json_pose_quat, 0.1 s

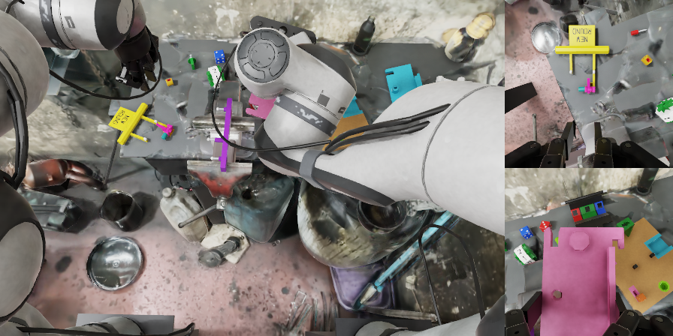R 558 -43 261, 50 -9 -86, -29 -96 -7, 77. L 569 241 250, 0 0 -100, 93 -37 0, 27. Camera 72 -2 922, 39 0 -92, 2 -100 1
{"right": {"position": [0.558, -0.043, 0.261], "rotation": [0.006, 0.953, -0.148, 0.265], "gripper": 0.077}, "left": {"position": [0.569, 0.241, 0.250], "rotation": [0.000, -0.829, -0.559, -0.001], "gripper": 0.027}}

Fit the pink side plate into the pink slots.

{"right": {"position": [0.553, -0.023, 0.277], "rotation": [0.000, 0.958, -0.100, 0.270], "gripper": 0.036}, "left": {"gripper": 0.026}}
